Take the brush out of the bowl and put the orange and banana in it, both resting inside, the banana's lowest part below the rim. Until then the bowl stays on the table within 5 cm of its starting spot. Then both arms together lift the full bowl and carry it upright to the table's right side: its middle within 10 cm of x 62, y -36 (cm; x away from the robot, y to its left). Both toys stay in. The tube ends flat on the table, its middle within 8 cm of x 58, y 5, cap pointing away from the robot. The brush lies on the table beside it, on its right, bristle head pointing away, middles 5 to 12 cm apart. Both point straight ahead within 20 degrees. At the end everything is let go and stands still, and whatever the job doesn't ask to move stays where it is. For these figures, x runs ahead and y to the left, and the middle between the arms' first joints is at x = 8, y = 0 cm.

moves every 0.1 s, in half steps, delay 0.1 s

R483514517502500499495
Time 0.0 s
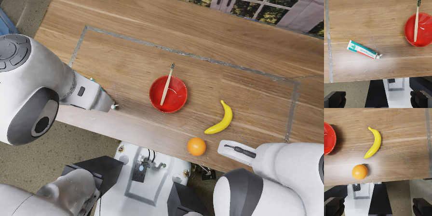C581 R561642236498600498593501464079e523555129 L444641278501600497594498466078e405555171

R467526533504498499495
R436552565508498497493
R409578590508498499493
R389600605508498499493
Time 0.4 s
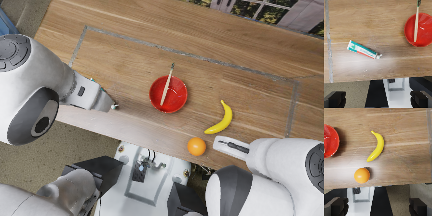C581 R557643242500600502594500466065e524554132 L444641278501600497594498466078e405555171

R381612613508500499493
R380616617508500499493
R382614621508500499493
R384610626509500501493
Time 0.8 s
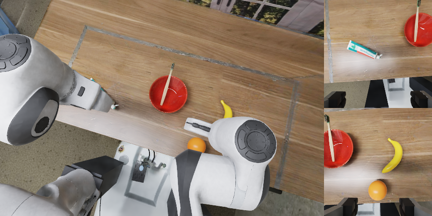C581 R540657257503600509595500469050e528550149 L444641278501600497594498466078e405555171

R383610631509500501493
R384612633508500499500
R384614635508498499496
R384614633508498499493
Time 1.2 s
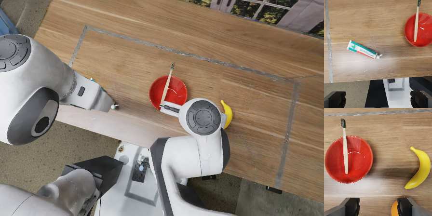C581 R523670273506599516596499471042e530550173 L444641278501600497594498466078e405555171

R386614632509500501500
R402602613507500502506
R420590598504502501500
R452564568
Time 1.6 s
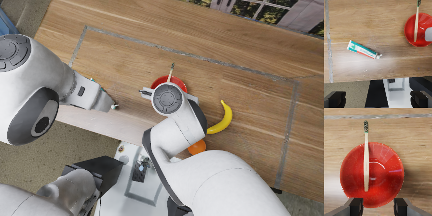C581 R508683289506598521596499473035e532557196 L444641278501600497594498466078e405555171

R476540545
R490524527
R499514515
R500510511
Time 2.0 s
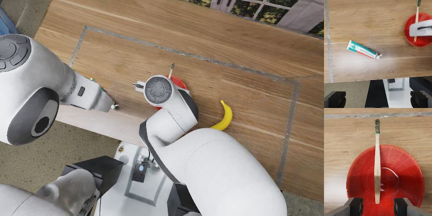C581 R503688295506598521596500472035e531562205 L444641278501600497594498466078e405555171

R498510507
R498512505
R497510503
R499506503
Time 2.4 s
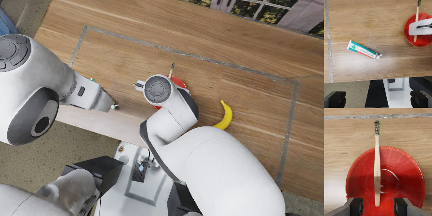C581 R503689296507597521596499472035e531563206 L444641278501600497594498466078e405555171

hold
hold
hold
hold
